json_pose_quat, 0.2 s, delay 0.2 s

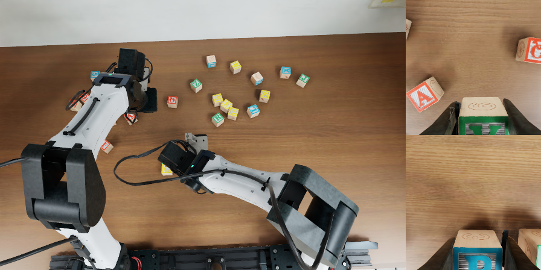R 261 31 25, 33 0 -94, 2 -100 1, 29. L 444 186 95, 32 0 -95, 0 -100 0, 29. Camera 69 24 793, 36 -1 -93, -4 -100 -1
{"right": {"position": [0.261, 0.031, 0.025], "rotation": [0.004, 0.986, 0.012, 0.168], "gripper": 0.029}, "left": {"position": [0.444, 0.186, 0.095], "rotation": [0.002, 0.987, 0.002, 0.163], "gripper": 0.029}}

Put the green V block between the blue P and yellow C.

{"right": {"gripper": 0.018}, "left": {"position": [0.430, 0.183, 0.102], "rotation": [-0.005, 0.987, 0.012, 0.162], "gripper": 0.018}}
